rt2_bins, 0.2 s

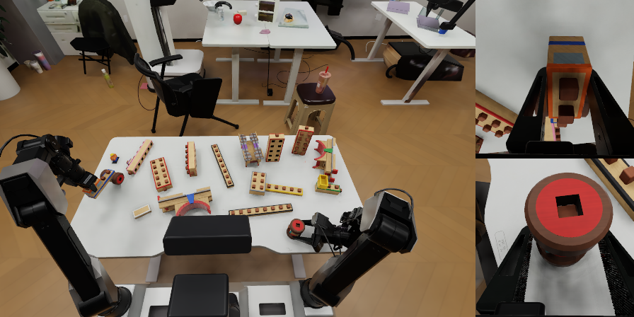R 187 -293 39, 36 79 -49, 91 -42 0, 54. L 344 468 110, 1 -1 -100, 30 95 -1, 31. Camera -86 -54 804, 62 -4 -78, -4 -100 1

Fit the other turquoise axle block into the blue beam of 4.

0 129 129 127 128 128 128 218 128 128 128 128 128 128 255
